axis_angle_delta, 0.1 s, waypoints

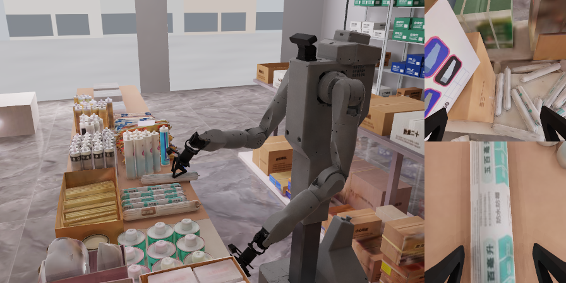R 744 -130 46, 58 -12 -81, -19 -98 1, 67. L 592 302 -298, 77 12 -63, 1 -99 -17, 89. Base. Camera 1144 1633 874, -31 -89 -34, -95 33 0

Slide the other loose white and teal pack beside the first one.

right position: 0.1 0.1 -0.7; rotation: 0.07 1.00 0.04 1.2; gripper: 6.8
left rotation: -0.12 0.83 -0.54 0.2
base: 0.0 -0.1 0.0
